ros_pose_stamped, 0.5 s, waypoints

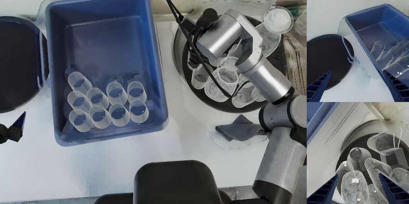R 511 -172 196, 26 8 -96, 69 -71 12, 81. L 346 417 276, 76 -31 -56, -37 -93 1, 103. Camera 120 12 1269, 21 -1 -98, -7 -100 0
right_pose: {position: {x: 0.5114, y: -0.1717, z: 0.1960}, orientation: {x: 0.916, y: 0.378, z: 0.135, w: 0.011}}
right_gripper: {position: 0.0808}
left_pose: {position: {x: 0.3457, y: 0.4170, z: 0.2763}, orientation: {x: 0.869, y: -0.165, z: 0.458, w: 0.092}}
left_gripper: {position: 0.1034}

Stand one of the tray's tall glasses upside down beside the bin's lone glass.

right_pose: {position: {x: 0.5297, y: -0.1699, z: 0.1493}, orientation: {x: 0.917, y: 0.392, z: 0.068, w: 0.026}}
right_gripper: {position: 0.0805}
